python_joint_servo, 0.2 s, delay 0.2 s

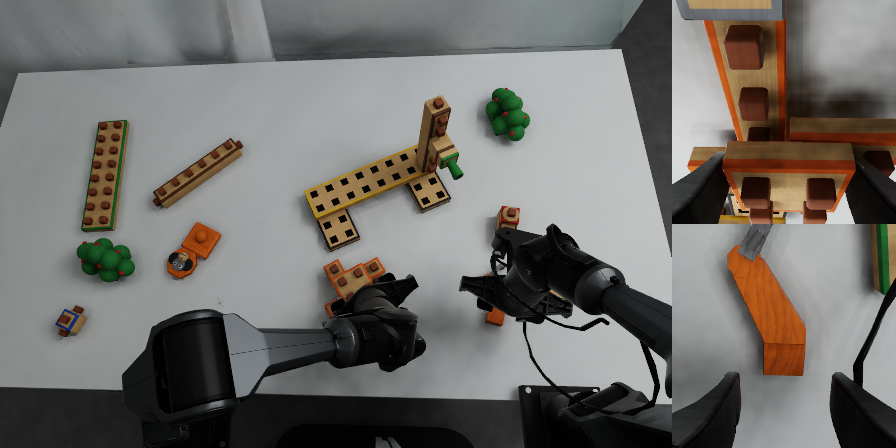R joints 25 84 -33 3 48 36, 166 -214 61, -8 2 -100, -26 -97 0, 49. L joints -74 112 -64 35 58 58, 190 21 51, 43 25 -87, -49 87 1, 63. Camera -2 -2 869, 37 8 -93, 2 -100 -8
right.servo_j([0.430, 1.469, -0.583, 0.050, 0.838, 0.637])
right.gripper.move(0.049)
left.servo_j([-1.292, 1.960, -1.115, 0.603, 1.018, 1.004])
left.gripper.move(0.063)

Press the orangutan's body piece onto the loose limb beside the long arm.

right.gripper.move(0.050)
left.servo_j([-1.290, 1.968, -1.106, 0.615, 1.004, 0.991])
left.gripper.move(0.022)
